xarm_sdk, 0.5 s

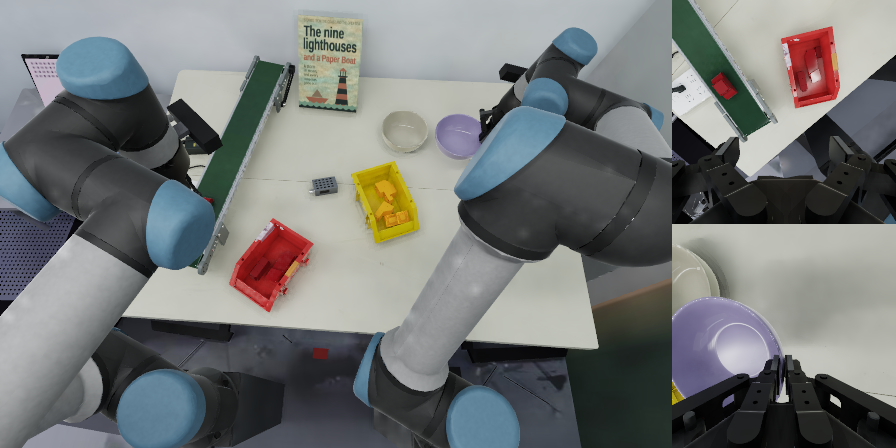R 650 -372 129, 0 23 -97, 0 -97 -23, 5. L 321 244 339, -4 1 -100, -69 -73 2, 85. Camera 31 -18 931, 41 1 -91, 5 -100 1
right.set_servo_cartesian([650.1, -372.5, 128.9, -166.5, 0.2, 0.0])
right.set_gripper_position(52)
left.set_servo_cartesian([321.2, 243.7, 339.2, 178.7, 1.8, -43.5])
left.set_gripper_position(849)

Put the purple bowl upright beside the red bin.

right.set_servo_cartesian([618.4, -315.1, 139.3, -166.7, 0.1, 0.0])
right.set_gripper_position(0)
left.set_servo_cartesian([321.2, 243.7, 339.1, 178.7, 1.8, -43.5])
